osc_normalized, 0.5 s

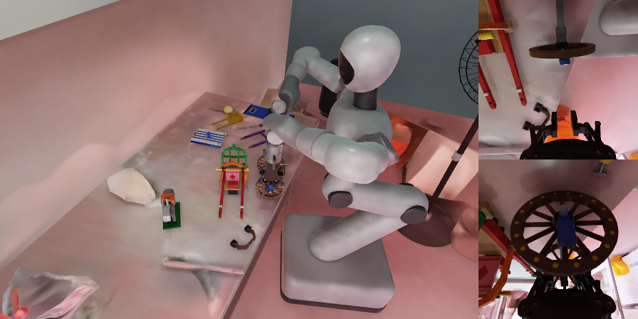R 315 -21 113, 5 50 -86, -100 -1 -6, 26. L 318 168 175, 1 1 -100, -100 0 -1, 21. Camera 349 975 1016, 8 -74 -66, -99 -11 0

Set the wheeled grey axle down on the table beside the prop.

[-0.013, 0.010, -0.027, -0.002, 0.004, 0.002, 0.28, 0.000, 0.000, 0.000, 0.000, 0.000, 0.000, 0.44]
